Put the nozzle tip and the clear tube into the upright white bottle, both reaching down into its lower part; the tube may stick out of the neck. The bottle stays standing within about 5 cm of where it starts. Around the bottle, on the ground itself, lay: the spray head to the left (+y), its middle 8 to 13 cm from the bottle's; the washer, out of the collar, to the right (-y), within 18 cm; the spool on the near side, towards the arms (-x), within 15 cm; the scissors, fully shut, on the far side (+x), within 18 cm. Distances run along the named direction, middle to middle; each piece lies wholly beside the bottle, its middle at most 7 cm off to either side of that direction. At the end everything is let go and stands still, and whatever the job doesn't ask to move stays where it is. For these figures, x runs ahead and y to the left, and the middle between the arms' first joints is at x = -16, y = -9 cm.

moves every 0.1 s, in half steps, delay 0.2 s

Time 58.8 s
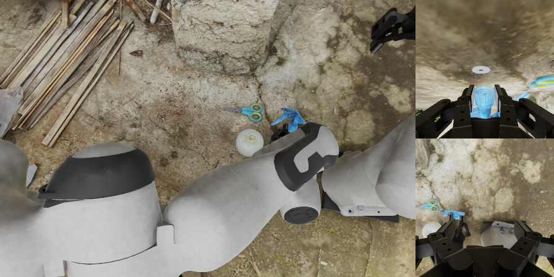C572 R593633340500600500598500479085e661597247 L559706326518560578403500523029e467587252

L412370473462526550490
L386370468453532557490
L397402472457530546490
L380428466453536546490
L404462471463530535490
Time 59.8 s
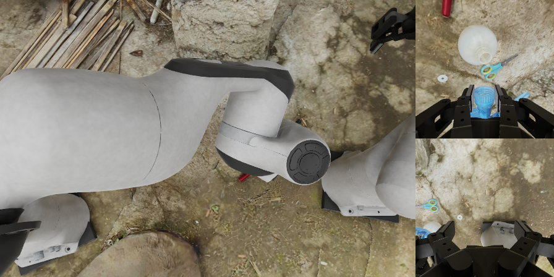C572 R593633340500600500598500479085e661597247 L529681315498591542427471561029e437556267

L421500483464530521490
L398518475452542525490
L385536470443550526490
L407534476452540519490
L409564481454538515490
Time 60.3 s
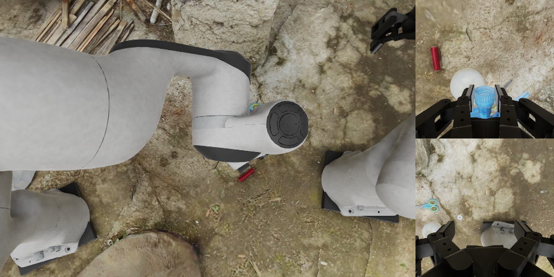C572 R593633340500600500598500479085e661597247 L513683310488597519447477582029e430552269

L415588481455538511490
L434612484463532508490
L453630493473522505490
L485618505485512499490
L507602511493506495490
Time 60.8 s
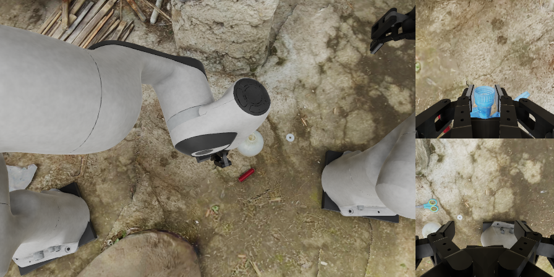C572 R593633340500600500598500479085e661597247 L494699303478598495469497595029e431554273

L520572516498502493490
L525548518498500493490
L526528521499500491490
L528516523499498491490
L529512526499498491490
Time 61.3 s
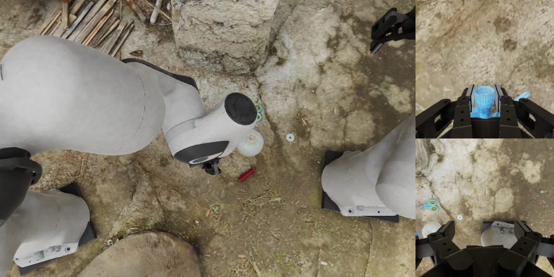C572 R593633340500600500598500479085e661597247 L492709302477597494471499596029e438557275

L527512525501498492490
L526512522501498492490
L526512522500498494490
L520514520
L514512514
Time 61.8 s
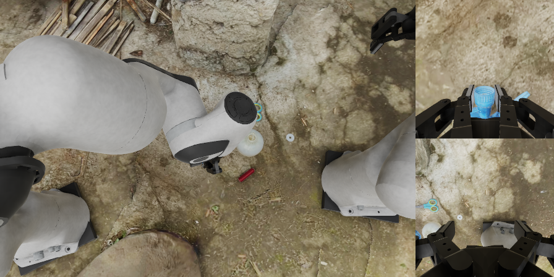C572 R593633340500600500598500479085e661597247 L493709303479598494471500596029e438558276

L508510507
L504506501
hold
L501498496
hold
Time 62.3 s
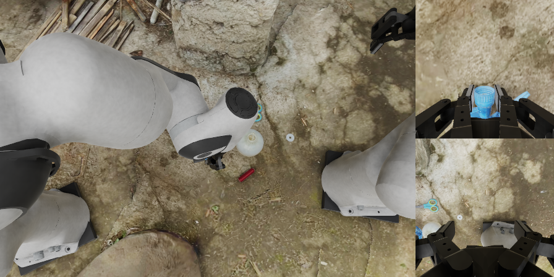C572 R593633340500600500598500479085e661597247 L495711305480598494470500595029e440559277

hold
hold
hold
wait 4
L498498499500500500515
L498498499500500500515
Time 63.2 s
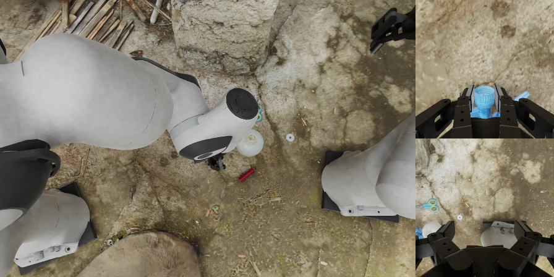C572 R593633340500600500598500479085e661597247 L496711305480598494470500595029e440559277

L498498499500500500515
L498498499500500500508
L500486500
L502476501
L502448501
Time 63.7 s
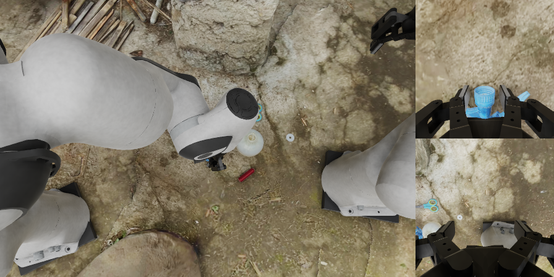C572 R593633340500600500598500479085e661597247 L496711305481598494470500595044e439559277

L498422499
L487396495500500500540
L474378490500500500540
L459378485502500501538
L445384482501500503530
L444408483503500503521
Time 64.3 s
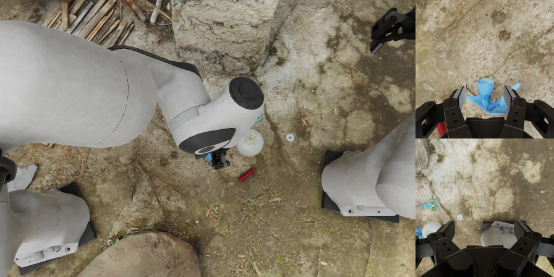C572 R593633340500600500598500479085e661597247 L497696304482598493470502595064e430554274

L447430487503500503512
L457458495
L466480500505500504500
L473492503505500504500
L476496506505500504500
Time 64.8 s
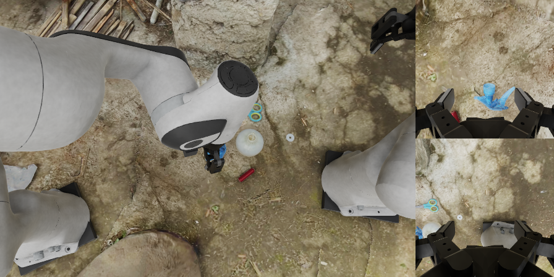C572 R593633340500600500598500479085e661597247 L492684301483598491470503595085e418548270

L480496508505500504500
L482496508505500504500
L485494507505500504500
L488494504
L493494502
